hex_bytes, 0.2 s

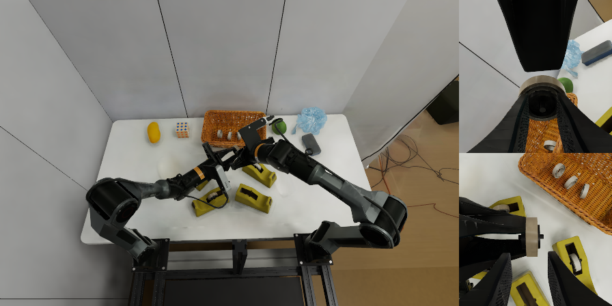R 33 690 423, -40 76 52, 79 1 61, 29. L -1 727 439, 79 4 62, 43 68 -59, 23. Camera 974, -1 86 52, 100 2 0

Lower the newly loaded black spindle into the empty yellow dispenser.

80882589D7F780C811B74800800800800800800FFF
